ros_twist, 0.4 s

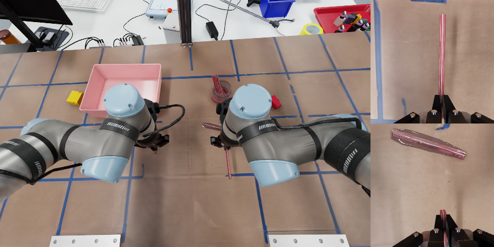R 401 -137 87, 0 0 -100, 1 -100 0, 6. L 406 125 92, -3 0 -100, 5 -100 0, 5. Camera 221 -17 704, 41 4 -91, -2 -100 -5

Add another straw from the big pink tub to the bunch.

right_twist: {linear: {x: 0.000, y: 0.000, z: 0.000}, angular: {x: 0.00, y: 0.00, z: 0.00}}
right_gripper: {position: 0.004}
left_twist: {linear: {x: -0.082, y: -0.039, z: -0.093}, angular: {x: 0.01, y: 0.00, z: -0.03}}
left_gripper: {position: 0.000}
